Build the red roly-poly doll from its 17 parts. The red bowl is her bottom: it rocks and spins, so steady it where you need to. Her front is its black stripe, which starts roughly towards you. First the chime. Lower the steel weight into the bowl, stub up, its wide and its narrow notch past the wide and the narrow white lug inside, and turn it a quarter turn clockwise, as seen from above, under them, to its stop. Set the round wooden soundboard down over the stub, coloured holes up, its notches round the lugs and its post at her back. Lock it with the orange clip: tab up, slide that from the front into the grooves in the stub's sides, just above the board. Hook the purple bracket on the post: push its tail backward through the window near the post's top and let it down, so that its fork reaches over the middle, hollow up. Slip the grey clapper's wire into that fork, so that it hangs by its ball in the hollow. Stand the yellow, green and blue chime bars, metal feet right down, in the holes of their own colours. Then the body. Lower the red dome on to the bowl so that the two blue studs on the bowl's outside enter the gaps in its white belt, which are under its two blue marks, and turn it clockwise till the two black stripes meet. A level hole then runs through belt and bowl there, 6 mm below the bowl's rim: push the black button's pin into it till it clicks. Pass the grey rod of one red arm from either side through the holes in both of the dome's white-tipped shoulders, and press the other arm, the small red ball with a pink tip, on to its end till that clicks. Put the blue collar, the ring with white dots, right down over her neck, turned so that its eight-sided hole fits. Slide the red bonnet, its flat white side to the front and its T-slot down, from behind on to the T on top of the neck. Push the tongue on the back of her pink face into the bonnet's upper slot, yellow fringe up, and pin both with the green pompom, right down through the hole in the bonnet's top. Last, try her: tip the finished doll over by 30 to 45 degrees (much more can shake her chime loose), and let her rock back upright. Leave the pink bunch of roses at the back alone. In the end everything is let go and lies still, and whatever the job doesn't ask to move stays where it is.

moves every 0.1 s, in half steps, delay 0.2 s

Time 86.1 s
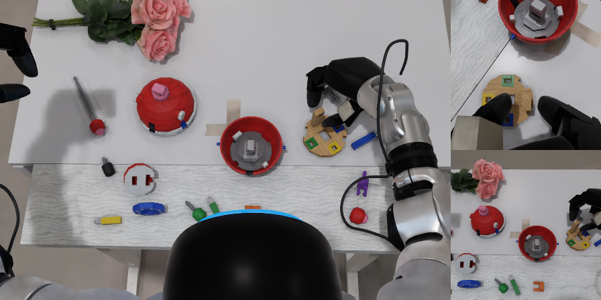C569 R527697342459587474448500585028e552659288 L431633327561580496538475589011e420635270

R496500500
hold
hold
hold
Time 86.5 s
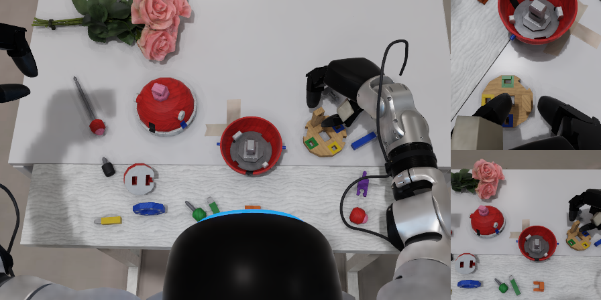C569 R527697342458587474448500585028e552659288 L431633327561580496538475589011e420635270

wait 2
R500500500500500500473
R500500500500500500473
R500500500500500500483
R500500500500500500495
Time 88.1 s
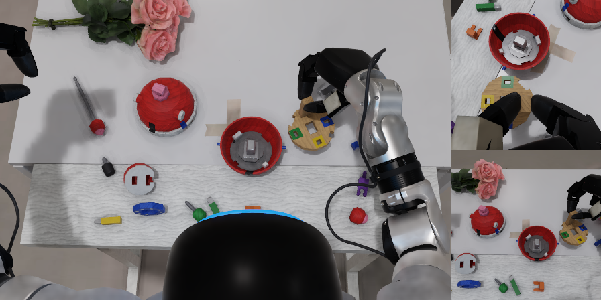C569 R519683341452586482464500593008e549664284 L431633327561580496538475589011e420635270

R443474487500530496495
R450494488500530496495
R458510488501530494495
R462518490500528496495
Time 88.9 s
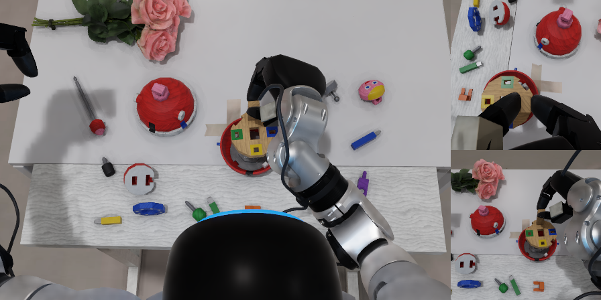C569 R499676337448585497494500600008e533665285 L431633327561580496538475589012e420635270

R501526498500514496495
R501524498502512497495
R498522499502512497495
R499522497500510496495
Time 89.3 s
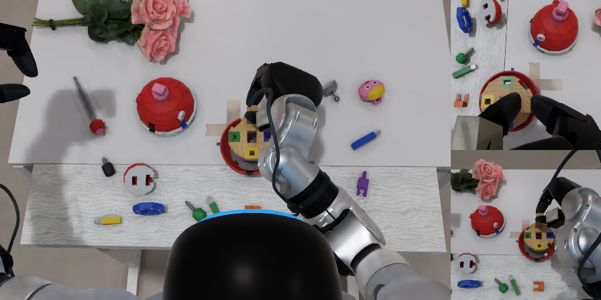C569 R499680336448585501502501600008e530667283 L431633327561580496538475589012e420635270

R501518498500510496495
R503514499501506494495
R503508499500504496495
R504506497
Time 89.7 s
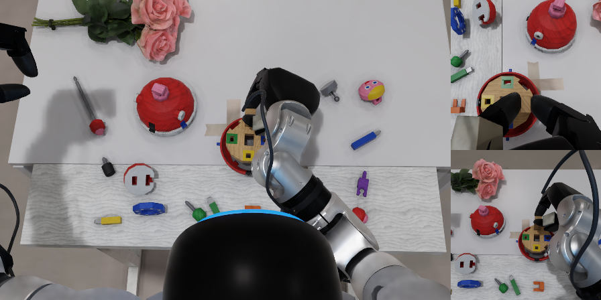C569 R498682336448585504507500600008e529667282 L431633327561580496538475589012e420635270

R504506497
R501506498
R501504498
hold
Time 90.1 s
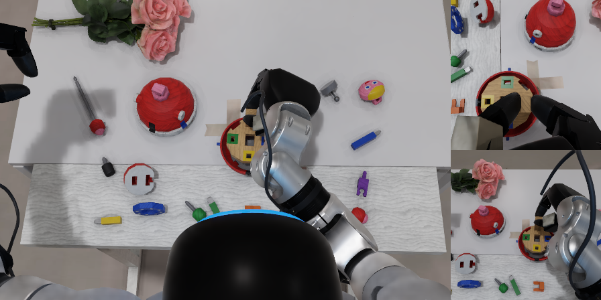C569 R498683336449586504508500600008e528667282 L431633327561580496538475589012e420635270

hold
hold
hold
hold
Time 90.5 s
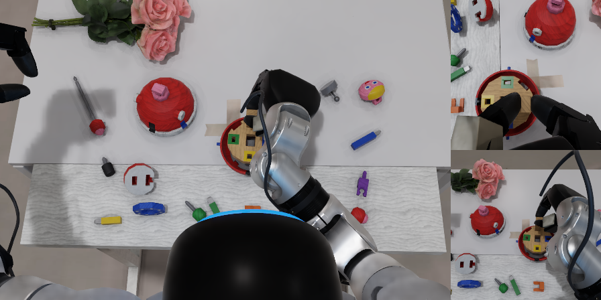C569 R499683336449586504509500600008e528668282 L431633327561580496538475589012e420635270

R498500499500498500495
R497500501497494501495
R497502501
R498506499
R498508499
R499508502
R499508502
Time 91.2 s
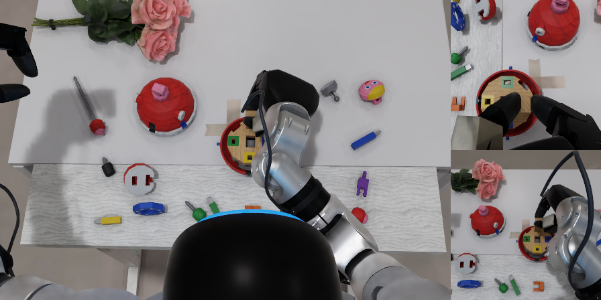C569 R498684336450587502506501600008e528668281 L431633327561580496538475589012e420635270

R497508501
R498508499
R497508501
R497508501
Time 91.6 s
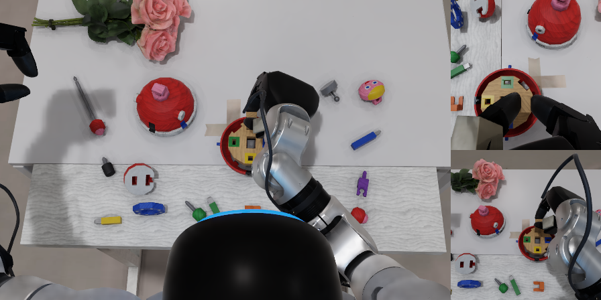C569 R498685336450587502506501600008e528668281 L431633327561580496538475589012e420635270

R497508501
R498508499
R497508498
R498510499
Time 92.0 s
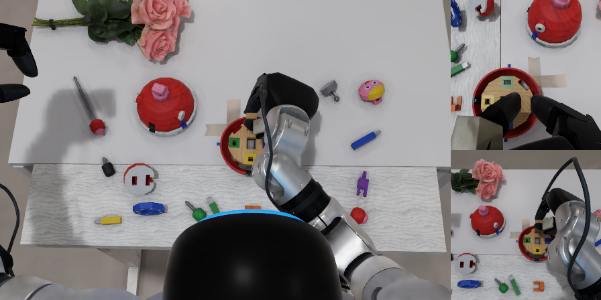C569 R498686336450587502506501600008e528668280 L431633327561580496538475589012e420635270

R498512499
R498512499
R498512499
R498512499
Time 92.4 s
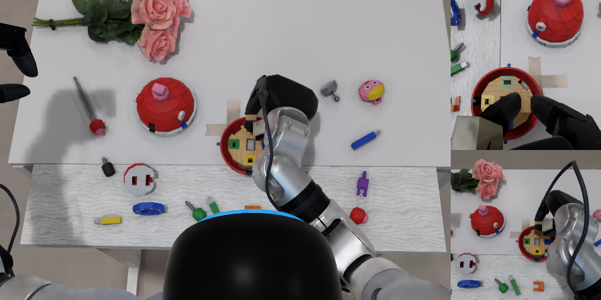C569 R498688336450587503506501600008e528669280 L431633327561580496538475589012e420635270

R498512499
R498512499
R498512499
R498512499
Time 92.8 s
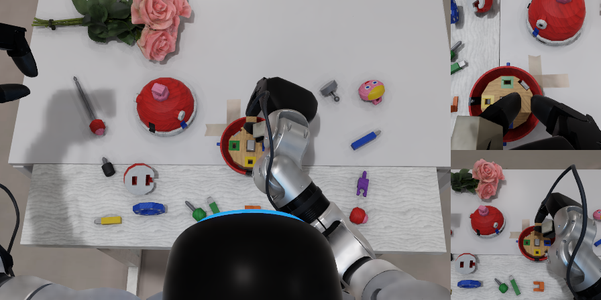C569 R498689336450587503506500600008e528669279 L431633327561580496538475589012e420635270

R498512499
R498512499
R498512499
R498508499
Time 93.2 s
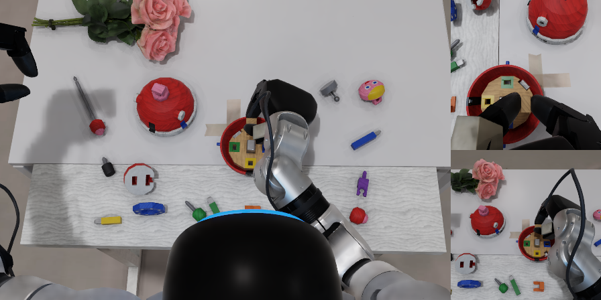C569 R498691336450587503506501600008e527669278 L431633327561580496538475589012e420635270

R498504499
R499504497
R499504497
R497504496
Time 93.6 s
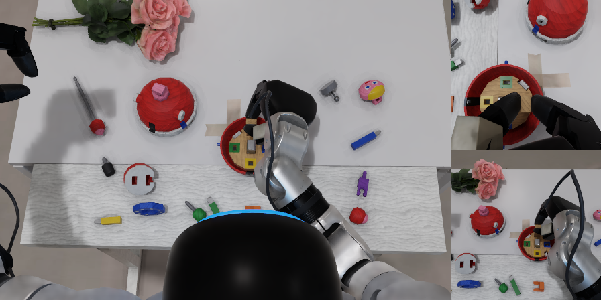C569 R498692337450587503506500600008e527670278 L431633327561580496538475589012e420635270

R499504497
R499504497
R499504497
R499504497
R499504497
hold
hold
R500500500
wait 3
R502500501500500500517
R502500501500500500517
R504494500500500500513
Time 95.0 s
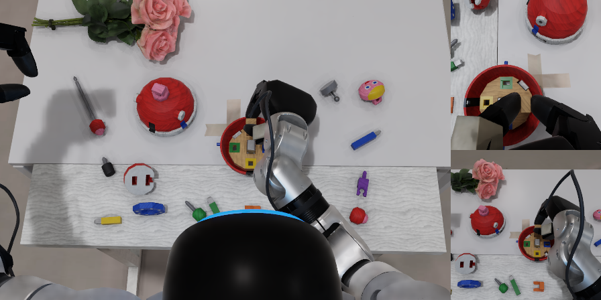C569 R498692337450586503506500600008e527670278 L431632327561580496538475589012e420635270

R509480505505500498509
R511472504505500498507
R513466505507500499506
R512462507507500499505
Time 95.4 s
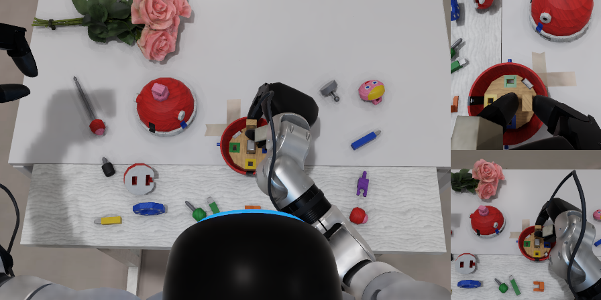C569 R499693335449586500506504600014e528670278 L431632327561580496538475589012e420635270

R514458508509500500505
R510466508508500498505
R505476507508500498505
R500482509508500498505
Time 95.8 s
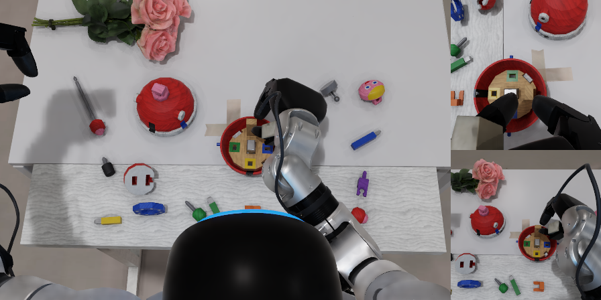C569 R502689335448586500507504600015e530670279 L431632327561580496538475589012e420635270

R501484510507500499505
R501484510507500499505
R500486509507500499505
R501490507507500499505
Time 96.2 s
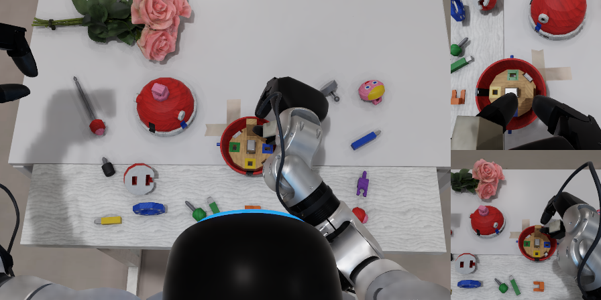C569 R502688335449586500507504600015e531669279 L431632327561580496538475589012e420635270

R500492504505500498505
R499494502503500499505
R500498500500500500505
R500500500500500500505
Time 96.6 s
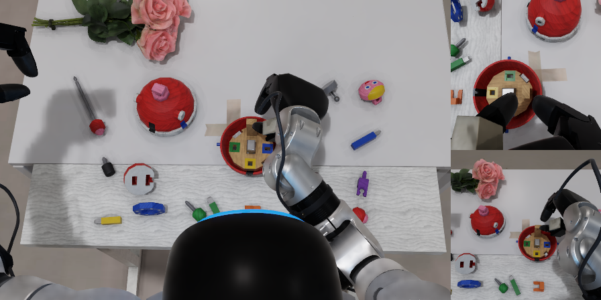C569 R502686336449586503507501600015e531669280 L431632327561580496538475589012e420635270

R500500500500500500505
R501498498505486498516
R503494499511472497516
R499494497515460497514
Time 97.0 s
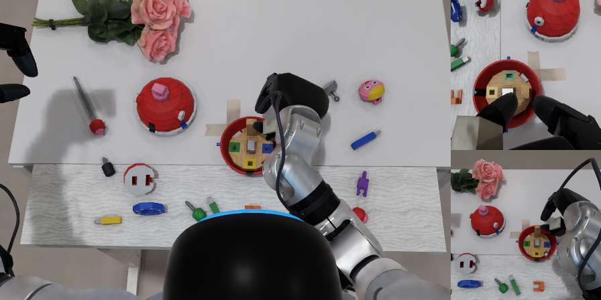C569 R502686336449586503506500600016e531669280 L431632327561580496538475589012e420635270

R496494495517456498510
R497494494516456500507
R497494494516458500506
R498494492516458500506
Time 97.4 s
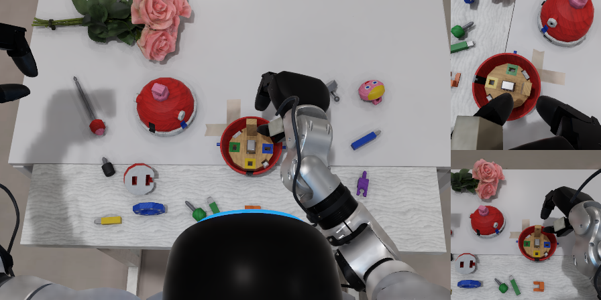C569 R503685336453588500484491598025e537670279 L431632327561580496538475589012e420635270

R499496490516458500506
R498498487516458500505
R499500486516460500505
R500502484514460499505
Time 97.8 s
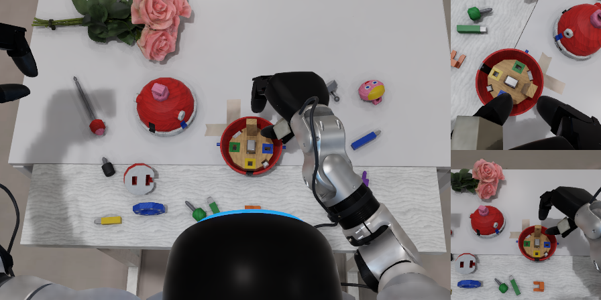C569 R503685335456590498459482589026e543670278 L431632327561580496538475589012e420635270

R501504482514460499505
R500506479514460499505
R498506478513458501505
R499510477513458501505
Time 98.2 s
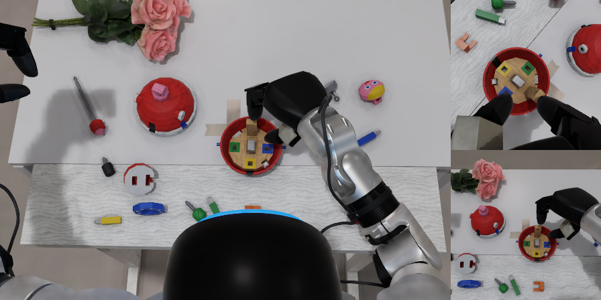C569 R503685332460591497438475574026e549669278 L431632327561580496538475589012e420635270

R500510475513460501505
R501510473516460500505
R501508473516460500505
R499510472515460502505
